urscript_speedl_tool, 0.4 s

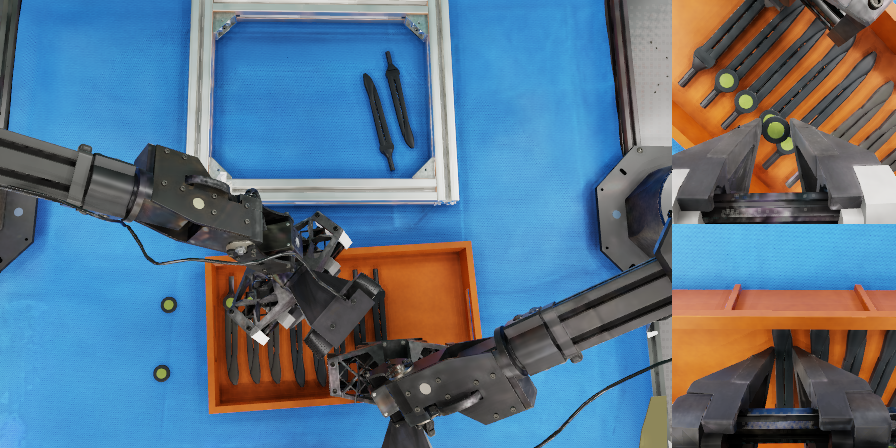R 96 770 -23, 0 99 11, -100 1 -8, 12. L 4 728 49, 32 91 -27, -65 0 -76, 20. Camera 787, 4 98 19, 100 -4 0

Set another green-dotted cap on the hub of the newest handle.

speedl(in_tool([0.000, 0.000, 0.000, 0.00, 0.00, 0.00]), a=5) # right
rq_move(237) # right
speedl(in_tool([0.026, -0.063, 0.029, -0.01, -0.01, -0.01]), a=5) # left
rq_move(205) # left
